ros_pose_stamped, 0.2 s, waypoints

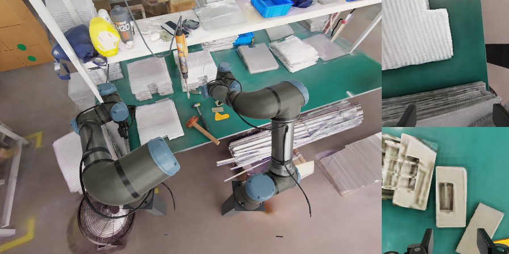R 653 -170 53, 0 0 -100, -85 -53 0, 54. L 309 389 175, -18 -3 -98, -96 -21 18, 87. Camera -192 -1 1055, 52 2 -85, 1 -100 -1
right_pose: {position: {x: 0.6527, y: -0.1703, z: 0.0530}, orientation: {x: 0.874, y: -0.486, z: 0.000, w: 0.001}}
right_gripper: {position: 0.0537}
left_pose: {position: {x: 0.3095, y: 0.3887, z: 0.1752}, orientation: {x: 0.774, y: -0.627, z: -0.058, w: 0.069}}
left_gripper: {position: 0.0869}

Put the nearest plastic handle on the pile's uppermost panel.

right_pose: {position: {x: 0.6528, y: -0.1709, z: 0.0513}, orientation: {x: 0.875, y: -0.484, z: 0.002, w: -0.001}}
right_gripper: {position: 0.0539}
left_pose: {position: {x: 0.3094, y: 0.3886, z: 0.1751}, orientation: {x: 0.774, y: -0.627, z: -0.059, w: 0.069}}
left_gripper: {position: 0.0875}
